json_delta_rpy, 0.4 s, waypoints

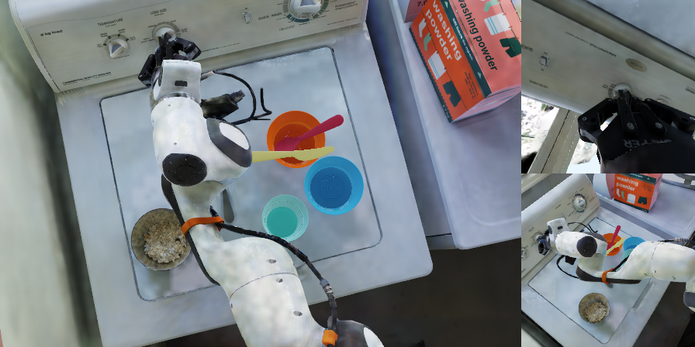R 929 250 111, 85 0 -53, -21 92 -33, 10. Camera 485 161 1155, 14 -3 -99, -22 -98 0

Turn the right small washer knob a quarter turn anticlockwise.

{"arm": {"position": {"x": -0.2, "y": -0.7, "z": 3.0}, "rotation": {"roll": -25.1, "pitch": 3.0, "yaw": 15.3}}}
